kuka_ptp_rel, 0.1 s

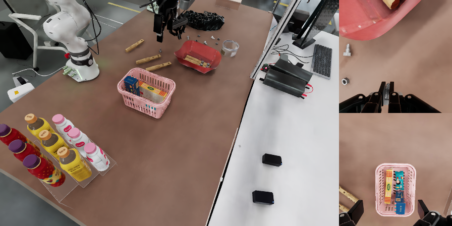R joints -1 1 -1 -90 0 90 -5, 557 -542 461, -1 0 -100, 6 -100 0, 91. L joints -34 27 -24 -115 39 132 -38, 383 72 82, 24 18 -95, -69 -66 -30, 11. Camera 847 -1137 852, -22 55 -80, 89 45 6

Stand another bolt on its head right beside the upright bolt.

L: PTP_REL {A1 -2.69, A2 0.16, A3 1.08, A4 -0.05, A5 2.84, A6 -0.65, A7 -7.31}
L: GRIP(0.0)
